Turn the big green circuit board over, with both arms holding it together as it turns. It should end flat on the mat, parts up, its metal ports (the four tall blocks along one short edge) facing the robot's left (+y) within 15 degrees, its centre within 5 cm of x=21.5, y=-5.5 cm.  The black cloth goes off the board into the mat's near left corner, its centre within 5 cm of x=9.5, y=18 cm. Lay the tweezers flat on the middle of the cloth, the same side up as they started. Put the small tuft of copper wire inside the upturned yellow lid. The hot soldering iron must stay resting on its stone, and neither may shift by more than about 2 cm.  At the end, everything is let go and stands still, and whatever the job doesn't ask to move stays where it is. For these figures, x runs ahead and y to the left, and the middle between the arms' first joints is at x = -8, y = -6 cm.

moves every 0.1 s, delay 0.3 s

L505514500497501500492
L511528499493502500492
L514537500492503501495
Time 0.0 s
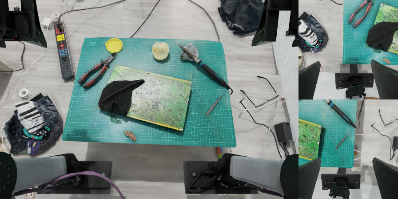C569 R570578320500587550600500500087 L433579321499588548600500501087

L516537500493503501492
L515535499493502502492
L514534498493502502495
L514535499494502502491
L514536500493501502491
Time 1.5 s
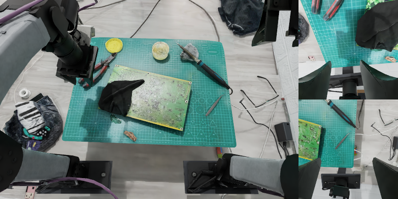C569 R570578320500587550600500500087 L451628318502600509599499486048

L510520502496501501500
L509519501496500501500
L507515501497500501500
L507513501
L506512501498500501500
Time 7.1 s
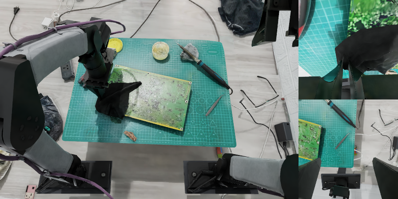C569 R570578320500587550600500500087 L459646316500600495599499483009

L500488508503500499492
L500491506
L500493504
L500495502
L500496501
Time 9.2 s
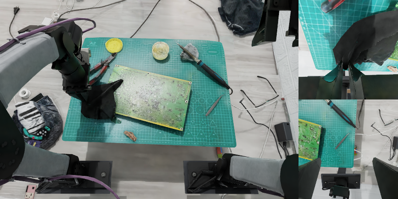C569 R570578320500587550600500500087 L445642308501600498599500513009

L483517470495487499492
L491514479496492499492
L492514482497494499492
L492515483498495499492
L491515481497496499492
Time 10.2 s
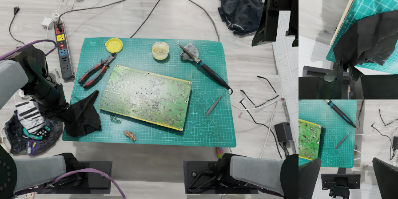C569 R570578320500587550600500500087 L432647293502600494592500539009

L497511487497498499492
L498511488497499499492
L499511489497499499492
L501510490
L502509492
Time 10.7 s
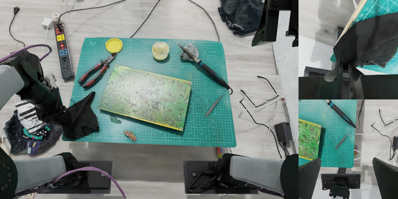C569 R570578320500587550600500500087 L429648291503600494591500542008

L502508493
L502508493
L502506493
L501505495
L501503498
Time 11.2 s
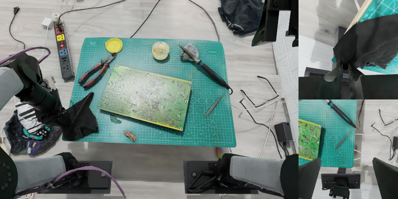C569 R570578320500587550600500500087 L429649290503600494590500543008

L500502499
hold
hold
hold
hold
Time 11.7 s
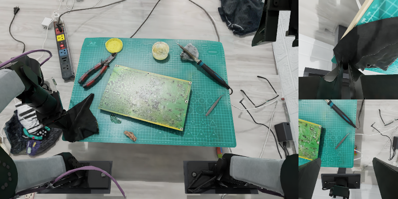C569 R570578320500587550600500500087 L430650289504600492590500543008

hold
hold
L500500500500500500535
L500500500500500500535
L500500500500500500525
hold
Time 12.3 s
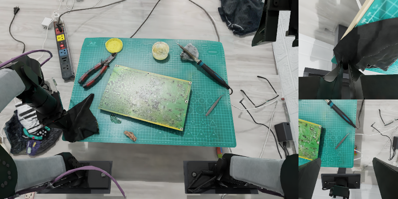C569 R570578320500587550600500500087 L430651289504600492590500543017

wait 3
L500492500
L500484500
L502469503
L502455510505499502500
L512460523510496505500
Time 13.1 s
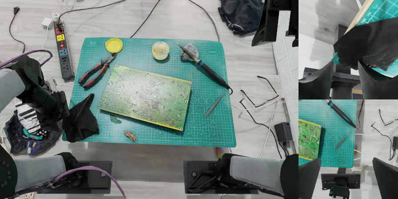C569 R570578320500587550600500500087 L430650287505599489590500543042

L524472529511493506500
L535481528509489505500
L538485526508486505500
L539487527509484506500
L539488528510483506500
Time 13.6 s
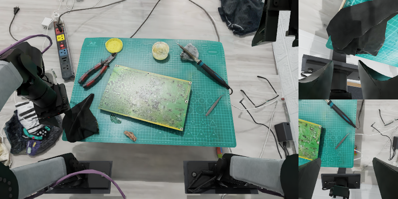C569 R570578320500587550600500500087 L437640292501600494591501542042

L526490523509485504500
L528491517509484505500
L534493511509484505500
L543493509511484506500
L529492509510485504500
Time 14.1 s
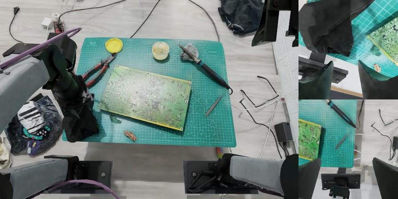C569 R570578320500587550600500500087 L450638297495600500585504552042

L526492501510484504500
L528491493511484504500
L535491485511484504500
L522494487508485503500
L519499484507484504500
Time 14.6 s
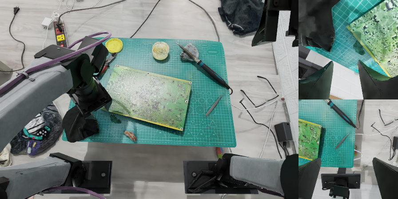C569 R570578320500587550600500500087 L464638297488599507580505560042

L521501480508484505500
L526501476508485505500
L518500484508485503500
L511506490507485503500
L507512492506487504500
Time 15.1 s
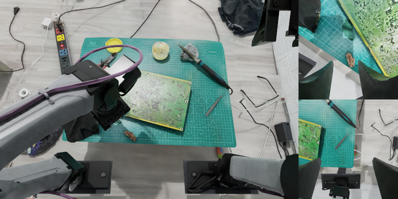C569 R570578320500587550600500500087 L476638288482597514573504568042

L506515492505489504500
L505513494505491503500
L505510497505492502500
L504508497504493502500
L504507498504494501500
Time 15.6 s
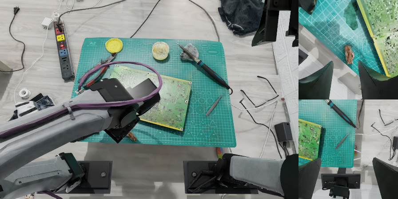C569 R570578320500587550600500500087 L480643284476596516565503576042

L504506498503495501500
L504506497503496501500
L503506497503496501500
L502504498503497501500
L501502500502497501500
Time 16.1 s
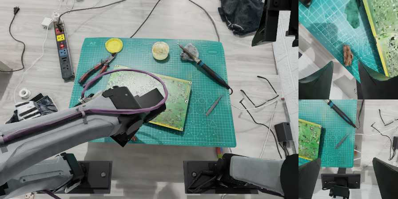C569 R570578320500587550600500500087 L482646282473595518561502579042

L500500500502498501500
hold
hold
hold
hold
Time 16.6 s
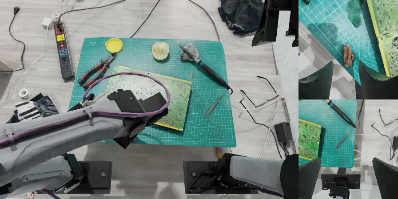C569 R570578320500587550600500500087 L483647282472594518560502580042

hold
hold
hold
hold
R498515498499504500489 L502505500
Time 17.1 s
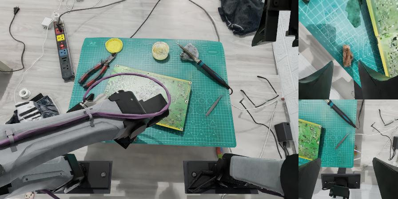C569 R570578320500587550600500500087 L483647282472594519559501581042

R497530496498509501489 L503510500
R495539492496513501493 L503515499
R496524491498511501500 L501513499
R497523491499512500489 L500510499
R497527493500513500489 L500509499
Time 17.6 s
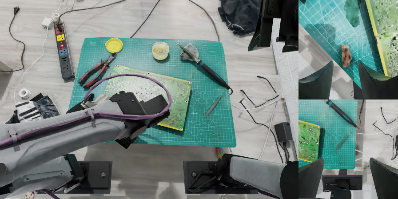C569 R569587320501589547600502495077 L484649282472594520559500581042

R495536490499515500493 L500511499
R497525492499512500500 L499509499
R498525492499513500489 L499505499
R498528494500514500489 L499503499
R496536491498515500493 L500502499
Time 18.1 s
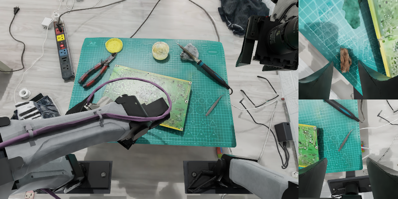C569 R568601317506591542598502481066 L484653282472594520559501581042

R497525493499512500500 L500502499
R498525494499512500489 L500502500
R498528495501514500489 L500502500
R497537492499515500494 L499502499
R498526493499512499500
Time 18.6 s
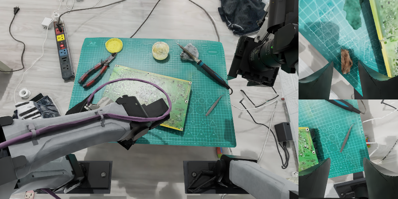C569 R566614315511592537594502467050 L484653282472594520559501581042

R498525494499512499490 L499502499
R498529497500513499490
R497536494498515500494
R498528494498512500500
R499524495498511499500
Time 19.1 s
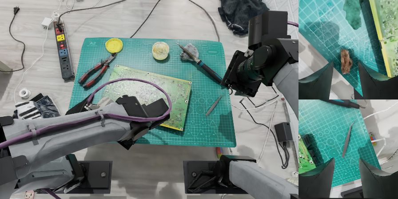C569 R565628312515593533589502454035 L484653282472594520559501581042

R499521497499510499500
R499522496499509499500 L499502499
R499519496498508499500
R500515497499507499500 L499502499
R500512499499505498500 L499502499
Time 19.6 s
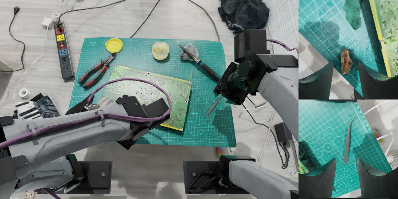C569 R564638310518594528582501443035 L484653282472594520559501581042

R500511498499505498500
R500511498499504498500
R501511498500504499500
R501510498500504499500
R501507498499503498500
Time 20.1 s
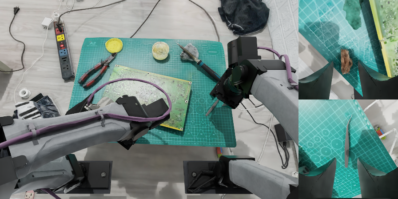C569 R563643309520595525578500438035 L484653282472594520559501581042

R501505499
R501503500
R501502500
hold
hold
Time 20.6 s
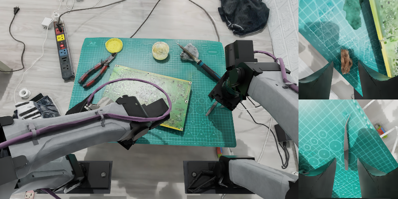C569 R563646309520595524577500436035 L484653282472594520559501581042

R501501499 L499502499
R501501499
hold
hold
hold
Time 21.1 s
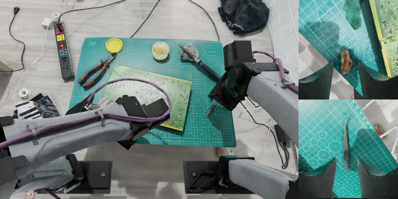C569 R563646309522595524576499435035 L484653282472594520559501581042

hold
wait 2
L499502499500500500460
L499502499500500500460
L497502497498500501479
L496501496498500501490
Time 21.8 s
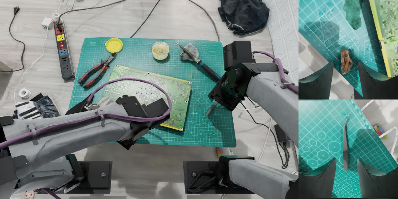C569 R563646309522595524576498435035 L484653283473594521559499581022

L496501496498500501490
L497501496498500501490
R499507501 L497490496
R498513502 L497482496
R498516500 L499475498
R499511498 L509476504501500496490
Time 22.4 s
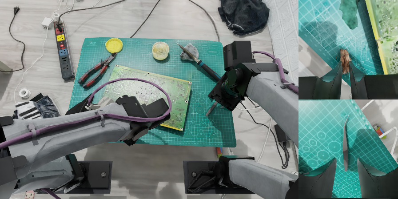C569 R563646309522594525576499435035 L484653283472594521559499581011

R500506499 L513475506502500494490
R500504500 L511476505502500495490
R500504500 L510476504502500495490
R500504499 L511477505502500494490
R500504500 L510478505502500494490
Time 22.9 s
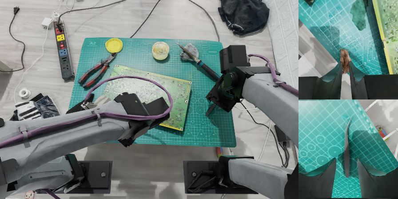C569 R563651310522595524576499436035 L481648281467593518558505581011

R500504500 L510478504502500494490
R500504499 L509478504502500495490
R500503499 L509479504502500495490
R500502499 L509482504502500495490
L509485504502500495490
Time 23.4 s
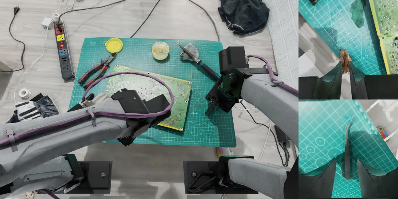C569 R563652309522595524576499436035 L482644281468593518558504581011

L509486504502500495490
L508486503502500495490
L508487503502500495490
L508487503502500495490
R500502499 L507489503501500496490
L504494501
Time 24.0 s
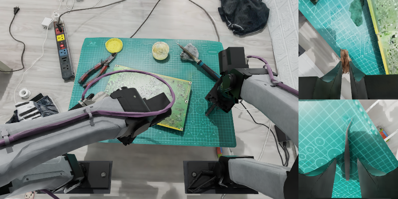C569 R563652309522595524576499436035 L482642281469593518559504581011

L502498500
hold
hold
hold
hold
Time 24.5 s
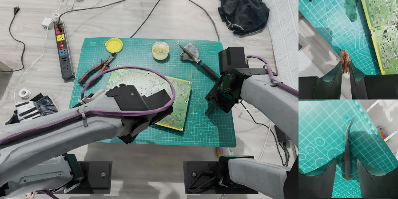C569 R563652309522595524576499436035 L484640282472594520558501581011

R500502499500500500465
R500502499500500500465
R500500497499500501484
R500499497499500501493
R500499497499500501492
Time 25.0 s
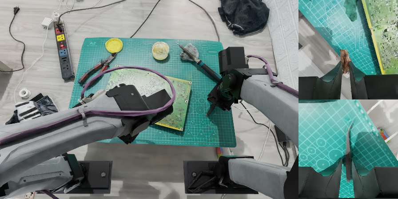C569 R563652310522594525576499435008 L484640282472594519558501581011

R500499497499500501492
R500490497 L497496514500505500490
R500481497 L494492528500510500490
R499471501 L492489539500515500490
R499463511505500501492 L491493543501518501490
R499457519508500501492 L490497545501520503490
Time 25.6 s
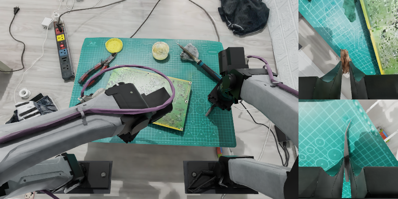C569 R563652307522595521576496435008 L483638285473594519559501580011

R499457517508500501492 L488502544500521505490
R499467515507500501492 L490504529499517505490
R499476514507500501492 L489504529499517505490
R499482512506500501492 L490504535499517504490
R499484510505500501492 L490504544499517503490
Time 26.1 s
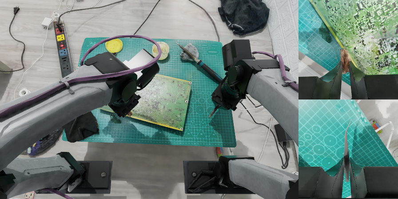C569 R563643307523595519576495436008 L481636302480595524573498569011

R499484511505500501492 L492506529498514504490
R499487510505500501492 L493506528498515503490
R499492505503500501492 L493505533498516502490
R499497501 L492505543499517501490
L494506529498513502490
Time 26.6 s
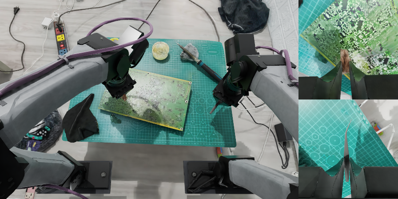C569 R563639309522595523576498435008 L478636315482594528583500556011

L494506528498514502490
L494506534498515501490
L492506544499516501490
L494507530499513501490
L495508529498514501490
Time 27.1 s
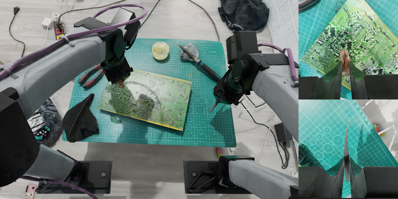C569 R562638309522595524576499435008 L475635329486594530590499543011

L495507534499515500490
L493507544499516500490
L494509530498513501490
L495508530498514501490
L495508534498515501490
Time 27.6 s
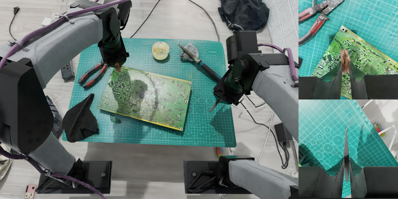C569 R562638309522595524576499436008 L472635344491594532596499529011

L492509541498516500490
L493511527498512501490
L494513527497513501490
L494512532497514500490
L493513539498515500490
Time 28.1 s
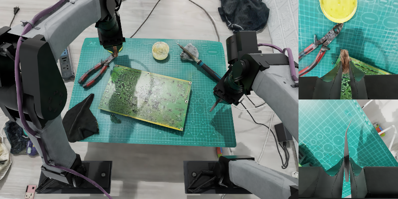C569 R562638309522595524576499435008 L470635359496594534599499514011

L492515528498512500490
L495520520498512500490
L498523515498511500490
L499525514497510500490
L498525513497508500490
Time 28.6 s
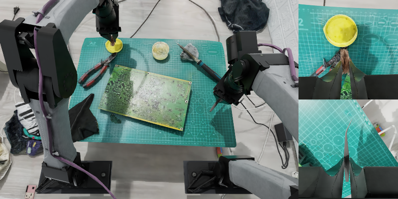C569 R562638309522595524576499436008 L467636371500594534600500499011

L498522512498507499490
L497520509498506499490
L498518509499505499490
L498518509499505500490
L499519510499504500490
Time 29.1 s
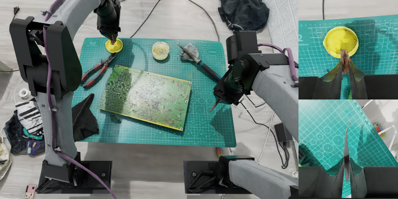C569 R562638309522595524576499435008 L467641375503594533599500489011

L499519510499504499490
L499517507499503499490
L498514505
L499512505
L499512505
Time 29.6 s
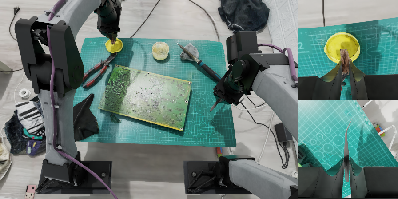C569 R562638309522595524576499435008 L466643376505595532599500485011

L500512505
L499513504
L499511502
L499508501
L500504500
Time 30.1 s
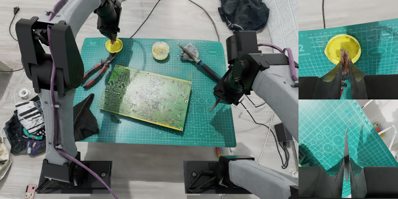C569 R562638309522595524576499435008 L466644378505594532599500484011

hold
hold
hold
hold
L499504499
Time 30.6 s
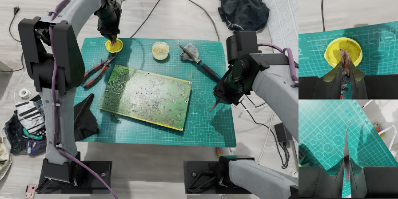C569 R562638309522595524576499435008 L466646378506595532599499484011

L497508499
L497508496
L496512492497499501490
L496512493
L497511493
L497512493
L497512493
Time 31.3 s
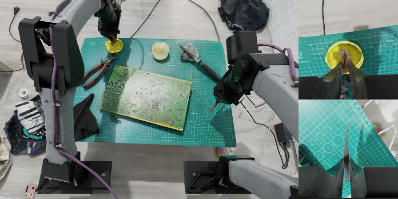C569 R562638309522595524576499435008 L466648379506594533599499484011

L497511493
L497509493
L497507493
L497505494
L497506494
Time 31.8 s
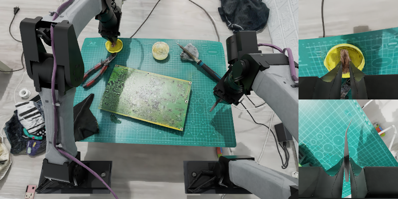C569 R562638309522595524576499435008 L466651379506594533599499484011

L497506494
L497505494
L498502497
hold
hold
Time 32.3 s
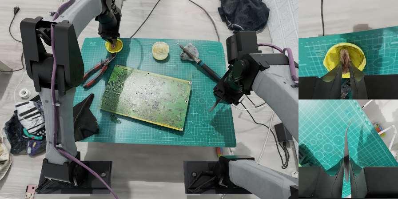C569 R562638309522595524576499435008 L465652377506595532599499484011

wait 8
L501498500500500500514
L501498500500500500511
L501498500500500499508
hold
hold
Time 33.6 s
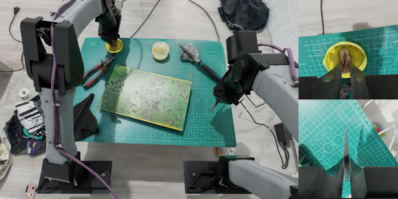C569 R562638309522595524576499435008 L465652377506595531599499484022

hold
R486496499500494500492 L500494501
R472491498500488500492 L500490501
R466489498501485500492 L500487503
R463491500502485500492 L500480505
R460495498502485500492 L499474504
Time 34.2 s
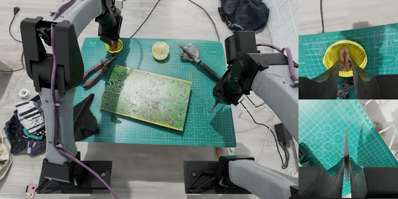C569 R559638308520595523580498440008 L465652376505595529599499484022

R462497498501486500492 L499473504503500500500
R462499497500486500492 L490472501503500500500
R461500497500485499492 L481470496503500500500
R463503496499486499492 L477466495504501499500
R464503496499486498492 L469469500508500496508
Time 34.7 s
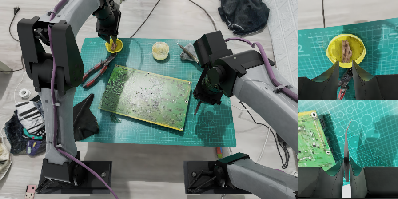C569 R542635308512595530592500461008 L464647376505596528599499485022

R463503498500486498492 L465480500509499493508
R462503498500486499492 L463492501508498492505
R461503498500486499492 L461498498507498491508
R460503499501485499492 L463497497508499491508
R459503499501485499492 L467493496509500491505
